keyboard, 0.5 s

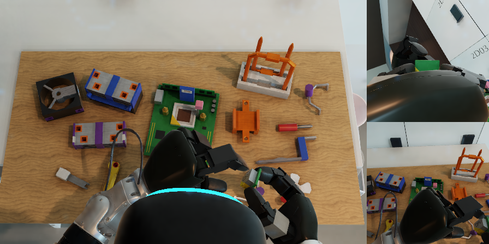R 102 698 189, -66 -50 56, 33 48 82, 35, tips -31 62 136, -30 104 127, -56 40 57. L 68 685 195, 87 50 2, 47 -83 30, 49, tips 6 55 133, 7 112 136, 43 42 57. Camera 859, -1 92 38, 100 1 0

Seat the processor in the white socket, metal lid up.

R> x35 L> z6
